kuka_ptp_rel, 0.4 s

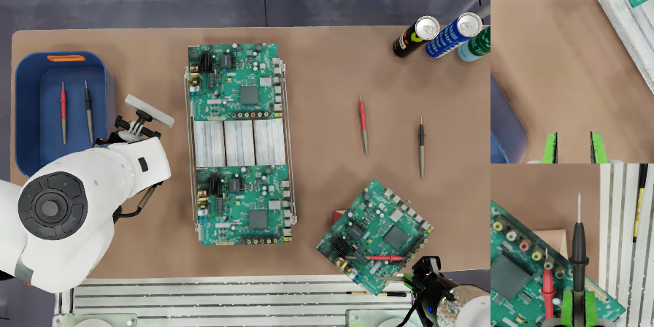R joints -19 -66 33 -163 29 100 81, 248 -329 157, 0 -2 -100, -100 1 0, 10. L joints -21 -7 -4 -131 8 135 -2, 499 202 153, 21 2 -98, -46 -88 -12, 25. Camera 455 0 846, 4 -1 -100, -1 -100 1

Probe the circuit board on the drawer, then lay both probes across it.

R: PTP_REL {A1 0.05, A2 -0.27, A3 3.02, A4 0.94, A5 2.75, A6 -0.63, A7 1.32}
R: GRIP(0.0)
L: PTP_REL {A1 3.14, A2 0.56, A3 2.65, A4 -0.05, A5 2.19, A6 1.40, A7 -2.70}
L: GRIP(24.0)
